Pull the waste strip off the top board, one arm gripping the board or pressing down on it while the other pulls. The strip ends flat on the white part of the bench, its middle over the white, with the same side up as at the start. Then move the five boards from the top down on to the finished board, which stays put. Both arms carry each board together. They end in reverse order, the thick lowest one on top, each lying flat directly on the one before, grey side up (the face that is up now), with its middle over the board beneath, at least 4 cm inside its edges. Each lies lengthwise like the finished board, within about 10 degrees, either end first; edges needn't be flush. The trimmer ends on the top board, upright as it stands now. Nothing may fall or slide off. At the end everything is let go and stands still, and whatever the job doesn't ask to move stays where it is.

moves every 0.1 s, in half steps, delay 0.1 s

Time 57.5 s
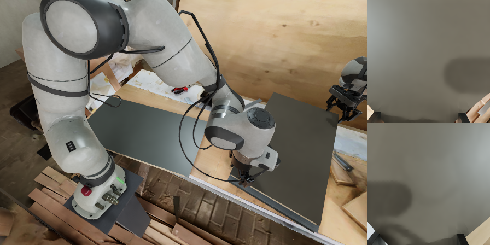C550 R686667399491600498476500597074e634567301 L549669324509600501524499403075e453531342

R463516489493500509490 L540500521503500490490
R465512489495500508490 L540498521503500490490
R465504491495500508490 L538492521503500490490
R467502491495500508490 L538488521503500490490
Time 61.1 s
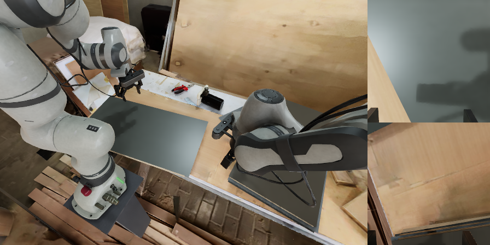C550 R536660334495600505573500568088e588522255 L417660435504600493426498433089e412521345

R365530485502526500500 L378532562498522498500
R367534485502524502500 L380536564498522498500
R381536488502522500500 L391536559498522498500
R394534493500520500500 L403532552500520498500
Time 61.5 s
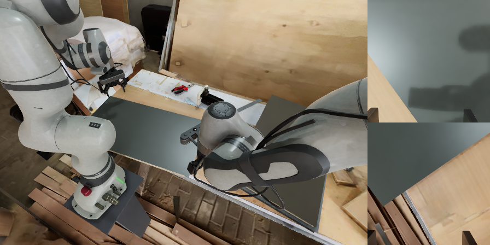C550 R507667330495600506584501554088e580527265 L391667447504600492416499446089e408525359

R430524498502514500500 L435522535500512500500
R452516498502508500500 L452518524500508500500
R484506501 L479510512
R494500501 L498504504
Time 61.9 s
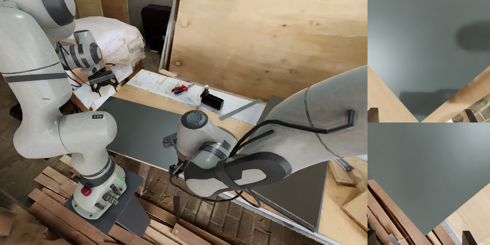C550 R496671329496600507588500548088e573532270 L380671453504600492412500452089e401530366

hold
hold
hold
hold
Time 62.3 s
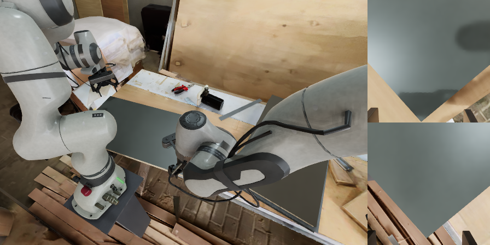C550 R496671329496600508588500548088e572533271 L381671452504600492412499452088e399531368

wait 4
R504522504 L498522500
R507544511 L496544500500498500500
R503558510 L496558502
R498554506 L498554504e466526527
R494530503 L502530502e467516511
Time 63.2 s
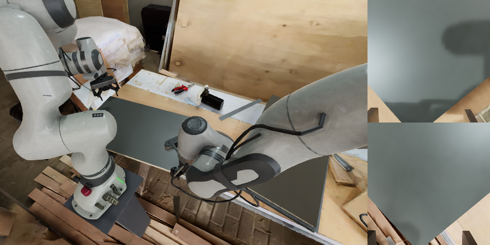C550 R498681330496600507588500548088e570536275 L381680452504600491412499452089e397533371

R491516507 L500516502
R487504517500500500488 L508506495500500500488
R482504521500498500488 L519504492500500500488
R488502521500498500490 L509502487502498500492e481496486
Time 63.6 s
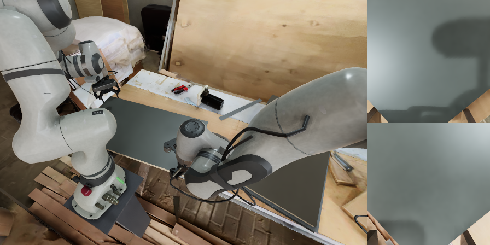C550 R495683333496600508587500548076e568538277 L382683451504600491413499451076e394535371

R495502518500496500500 L499498488e473496484
R497502512 L497500490
R493500509 L506502495
R491500513 L513502491498500498500
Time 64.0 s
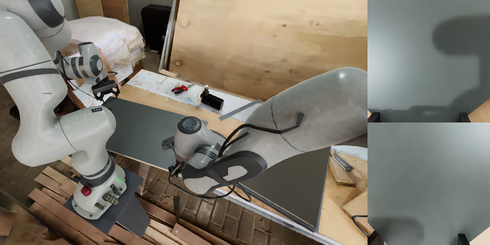C550 R494683335496600507587500550076e568540279 L383683448504600492413499451076e391534369

R489498515 L509500491
R489496517502502504500 L509502487496500498500e481502492
R486494519504502504500 L513504483e477502492
R486494521503500506500 L516506479494498498500
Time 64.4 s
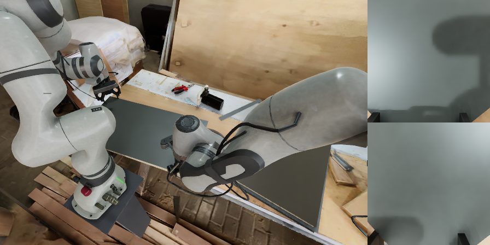C550 R494683336496600507587500549076e567540279 L383683448504600492413500451077e390534369

R482492527505500506500 L522508476492500497500
R480490528505500506460 L524510474492500497460
R475490530505500508460 L526510472492500497460
R473486534507500509460 L528508472492500497460e488502495
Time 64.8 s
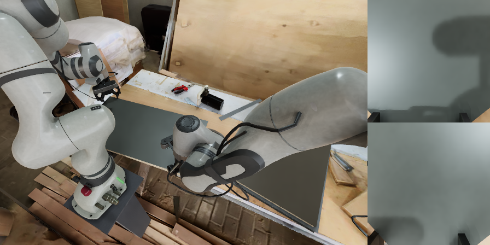C550 R494683336496600507587500549076e567540279 L383683448504600492413500450077e388534368

R471482536507500509490 L529506470490500497490e485500493
R469476538507500509490 L529502470490500495490
R469472540509500509490 L530498472490500495490
R467464537509500511490 L530490472492500497490
